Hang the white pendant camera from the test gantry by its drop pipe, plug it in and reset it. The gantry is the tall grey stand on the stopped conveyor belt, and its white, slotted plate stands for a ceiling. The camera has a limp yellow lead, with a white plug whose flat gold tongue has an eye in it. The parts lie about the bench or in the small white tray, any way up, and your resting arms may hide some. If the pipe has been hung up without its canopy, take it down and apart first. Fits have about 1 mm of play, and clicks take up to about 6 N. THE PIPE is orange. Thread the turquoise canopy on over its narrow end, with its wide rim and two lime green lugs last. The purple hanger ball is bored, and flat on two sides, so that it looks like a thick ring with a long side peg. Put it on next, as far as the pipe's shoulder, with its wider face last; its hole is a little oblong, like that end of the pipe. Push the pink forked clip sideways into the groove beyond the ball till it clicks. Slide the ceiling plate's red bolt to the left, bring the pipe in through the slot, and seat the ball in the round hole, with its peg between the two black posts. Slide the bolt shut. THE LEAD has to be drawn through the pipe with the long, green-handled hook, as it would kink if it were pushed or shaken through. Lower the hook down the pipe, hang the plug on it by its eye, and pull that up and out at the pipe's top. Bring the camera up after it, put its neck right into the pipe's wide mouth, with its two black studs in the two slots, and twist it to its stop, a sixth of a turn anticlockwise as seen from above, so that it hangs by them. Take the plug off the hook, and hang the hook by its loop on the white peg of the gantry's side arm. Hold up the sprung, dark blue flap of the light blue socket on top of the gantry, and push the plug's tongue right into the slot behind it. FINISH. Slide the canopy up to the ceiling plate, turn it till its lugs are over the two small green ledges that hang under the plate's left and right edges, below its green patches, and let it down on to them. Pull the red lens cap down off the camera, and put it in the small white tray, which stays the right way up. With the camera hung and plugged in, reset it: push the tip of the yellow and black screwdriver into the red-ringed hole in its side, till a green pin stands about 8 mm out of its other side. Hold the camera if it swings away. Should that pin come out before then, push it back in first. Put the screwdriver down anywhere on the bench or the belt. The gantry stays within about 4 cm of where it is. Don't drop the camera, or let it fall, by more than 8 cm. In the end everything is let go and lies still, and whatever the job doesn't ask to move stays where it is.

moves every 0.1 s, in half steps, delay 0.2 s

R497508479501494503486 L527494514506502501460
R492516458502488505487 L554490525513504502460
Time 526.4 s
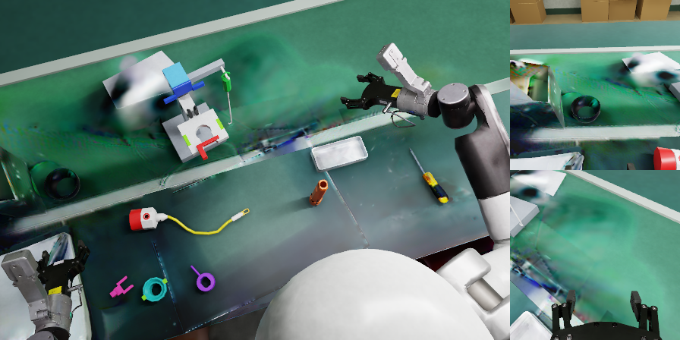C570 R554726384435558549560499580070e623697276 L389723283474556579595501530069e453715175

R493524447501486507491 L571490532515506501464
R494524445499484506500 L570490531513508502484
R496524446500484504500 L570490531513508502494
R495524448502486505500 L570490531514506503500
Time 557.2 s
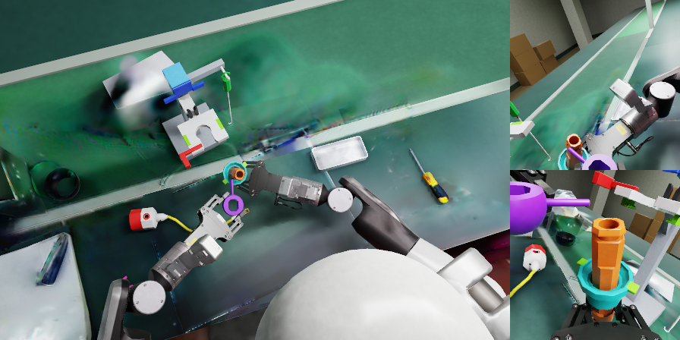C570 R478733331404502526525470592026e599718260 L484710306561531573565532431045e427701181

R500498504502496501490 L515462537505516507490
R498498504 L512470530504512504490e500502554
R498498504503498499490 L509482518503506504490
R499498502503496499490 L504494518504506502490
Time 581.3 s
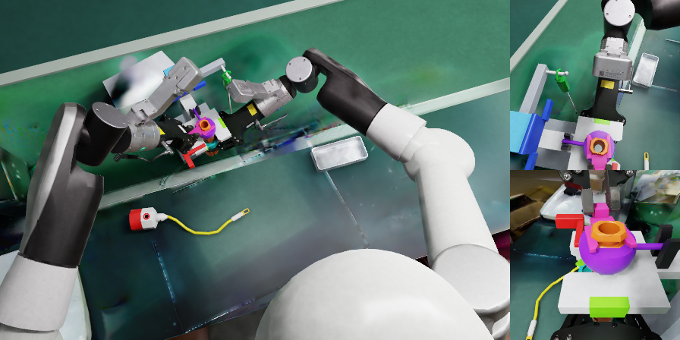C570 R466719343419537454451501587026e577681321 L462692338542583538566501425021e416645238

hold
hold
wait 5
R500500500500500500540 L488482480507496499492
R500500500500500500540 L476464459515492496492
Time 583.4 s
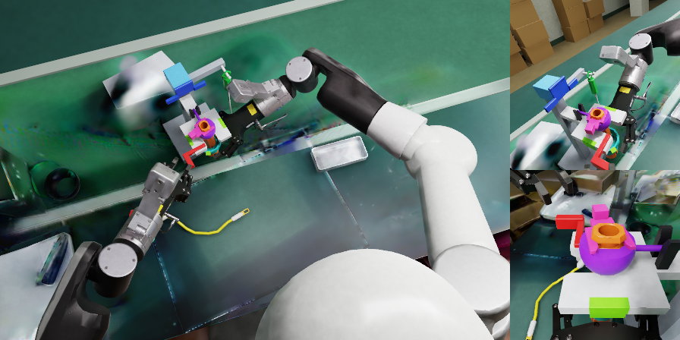C570 R466719343419536454450501587068e577680322 L457693321528543586589522460023e406671194

Re502486505 L511520492522476484500
Re502486505 L517522493520478483500
L516522495520476483500
R500502500 L518520496521476481500
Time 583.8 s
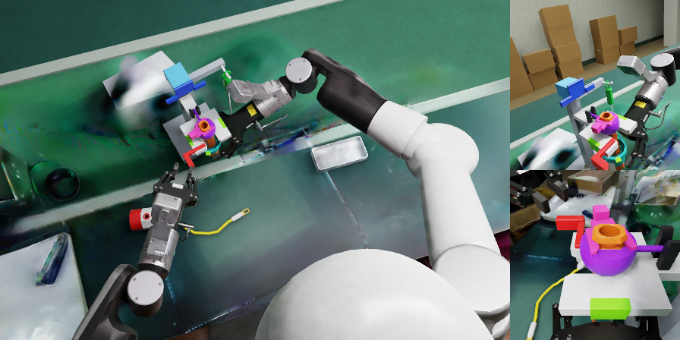C570 R466719343419536454450501587068e577679322 L458695320514525596597517481022e409679189

L518520496521478481500
L515522496520478483500
L515524496520476483500
L511518519513486488500
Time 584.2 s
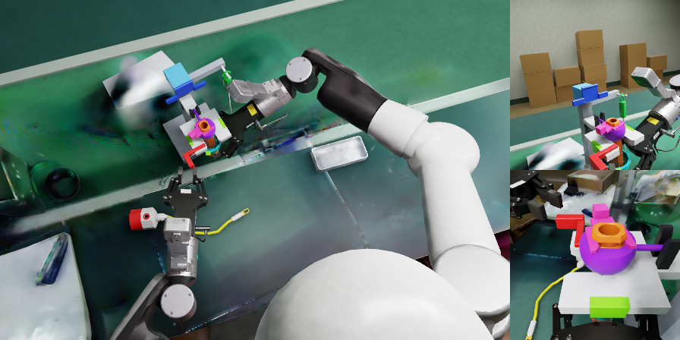C570 R466719343419536454450500587068e577678322 L460697320499507600600506501022e415689190

L506514541
Re502486505 L497500532
Re502484505 L511496523
L523498521
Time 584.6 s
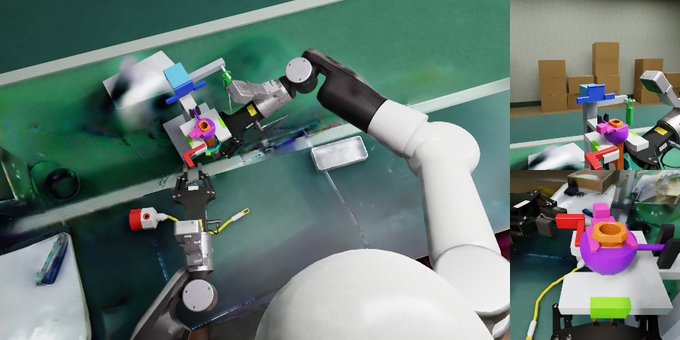C570 R466719343419536454450501587068e577678322 L461700324491500600600499509022e421697195

L528498521
L516498513
L513500509
L513500509
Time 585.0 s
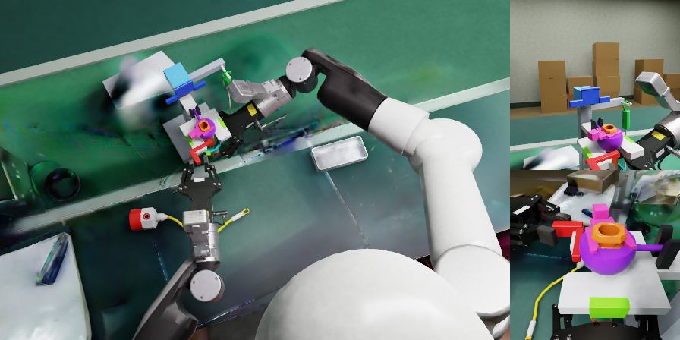C570 R466719343419536454450500587068e577676323 L464699327490500600600499510022e423700199

L516500508
L516500508
L516500508
L514500507
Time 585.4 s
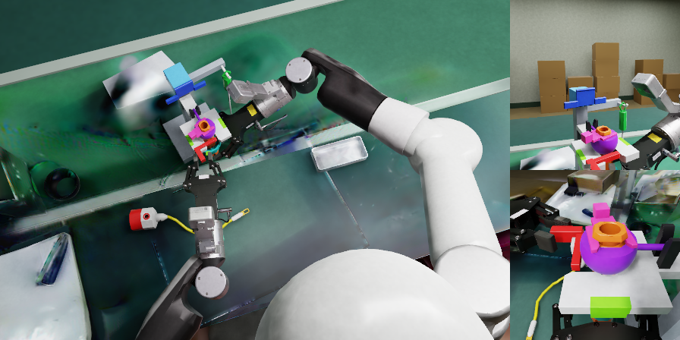C570 R466719343419536454450501587068e577676323 L467699329490500600600499510022e425701202

Re500488504 L513500509e513512505
Re500488504 L509500505e511510501
hold
hold
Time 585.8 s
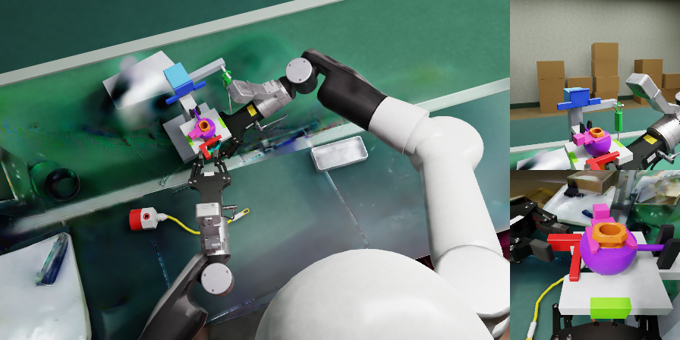C570 R466719343419536454450501587068e577675323 L469699330490500600600500510022e427702203

hold
hold
R524490514500504500500 L509508482496506503511
R547478531501506503500 L519516463494510504511
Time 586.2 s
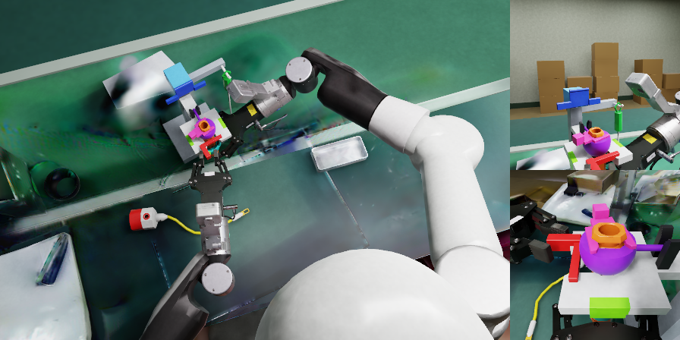C570 R466719343419536454450500587068e578674323 L469699330490500600600499510022e427703203

R558474540501508503500 L521522454494510504507
R545472536502518505500 L514534464488518505500
R535474533502530510500 L505546476483526507500
R529482526502534510500 L495548479484526510500
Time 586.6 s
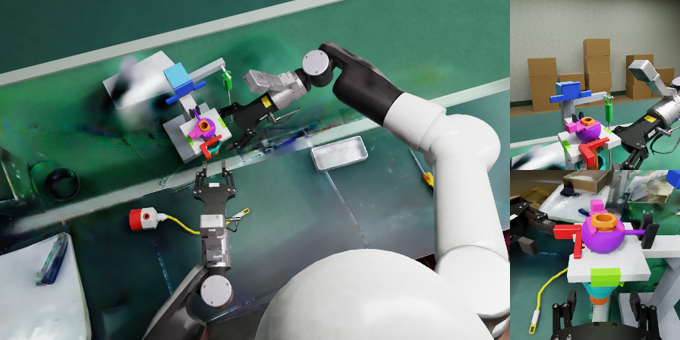C570 R474715349416535459456499590068e585673323 L473703324498504600600502502033e424700198

R523488521500534509500 L496546482484526510500
R519486516500534509500 L494548481482526509500
R519488516500534509500 L491548482483526512500e480470478
R517488515500534509500 L491548482483526512500e484474483
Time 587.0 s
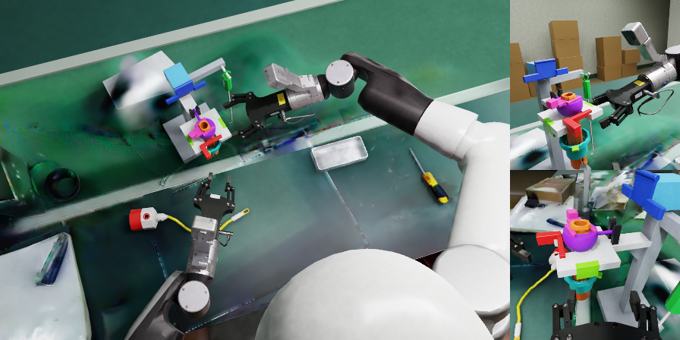C570 R478711356406529482479495598068e600671319 L475712320518516597598506481033e418693192

R517488515500534509500 L490546484484524510500
R515488514502534510500 L489546486484524510500
R515488514501534512500 L490548484484526510500
R512490511499532511500 L490548484484526510500
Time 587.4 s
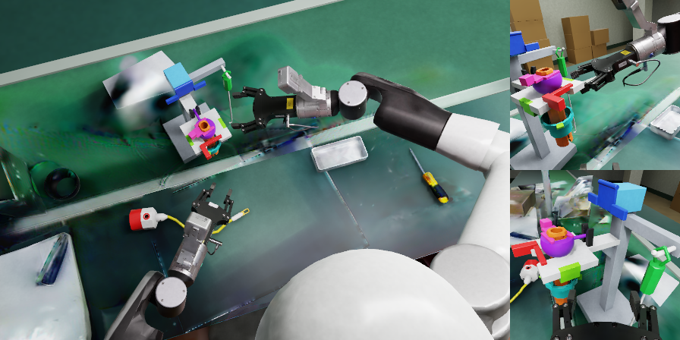C570 R481708361403522508506493600068e609670314 L475722316536529589591509460033e414687190

R512492508500532509500 L490548484483524512500
R508490506502532510500e514514485 L492546485483524512500
R507492504501532512500e507520486 L495546484484526510500
R506498501499534511500 L496546487484526510500
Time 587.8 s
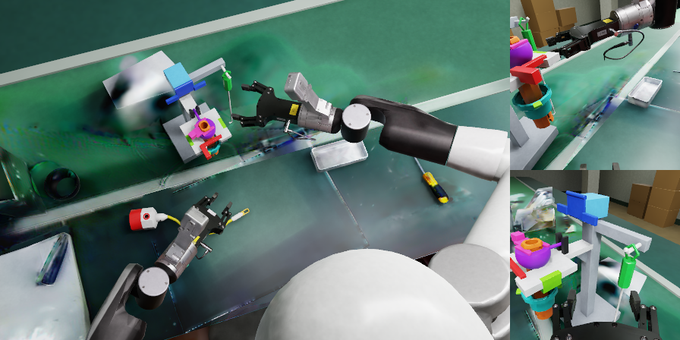C570 R484705365407515532532493595068e614670311 L475732312550543575581508442033e412684192

R502498496499532511500 L496546487484526510500
R496496491499516506500 L495526493490516506500
R495500493497514505500 L494524495491512504500
R500498500499522506500 L498528490490516506500e504506520
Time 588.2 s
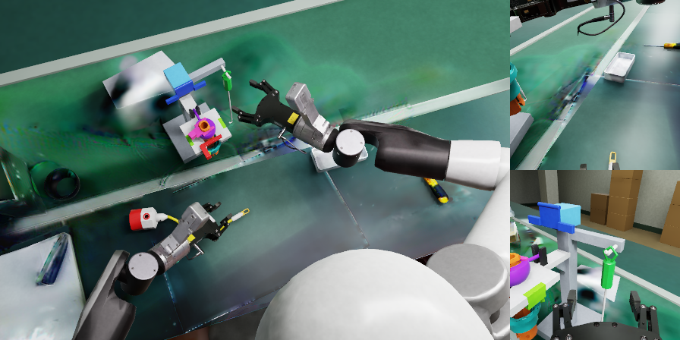C570 R486703367416508554553495584068e614674309 L475740308560553560568505427033e411682197

R495498493501520507500 L497528492490516506500
R495502493500510504500 L498514499495508502500
R496504494498506504500 L496512500496506504500
R499502497498510504500 L498516495496508504500
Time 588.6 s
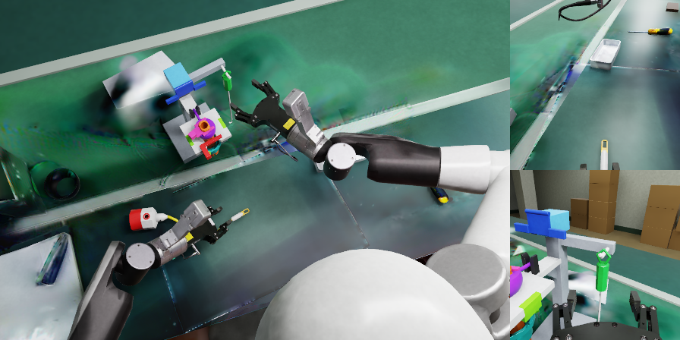C570 R486702367424504565565497576068e612677310 L475745306564559549560502420033e411683201

R496500494498510504500 L497514496496508504500
R496502494498508504500 L498514495495508502500
R498502495501508503500 L497514496495508502500
R498502495501508503500 L497514496496508503500
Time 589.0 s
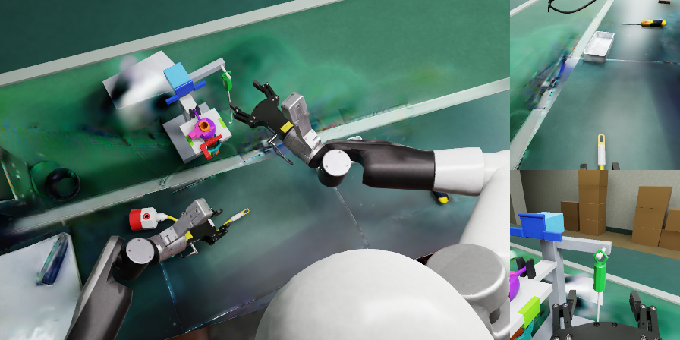C570 R486702368429503570570498571068e610679310 L475748305565562544555501417033e411683204

R496502494498506504500 L499512497498506504500
R496502496 L498506499
R496502496
R497502496
